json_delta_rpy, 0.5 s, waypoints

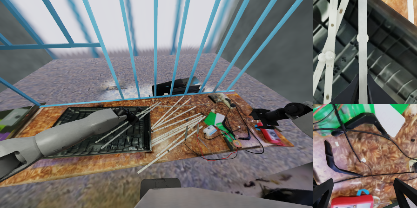R 458 -644 165, 25 6 -97, 97 -8 25, 88. L 544 205 65, 28 -31 -91, -72 -69 1, 11. Base. Head 0 49. Camera 160 61 706, 66 -2 -75, -3 -100 1

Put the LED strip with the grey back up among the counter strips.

{"right": {"grip": 0.99}, "left": {"position": {"x": -4.5, "y": -33.5, "z": 37.8}, "rotation": {"roll": -0.1, "pitch": -0.5, "yaw": 0.1}, "grip": 0.00}}
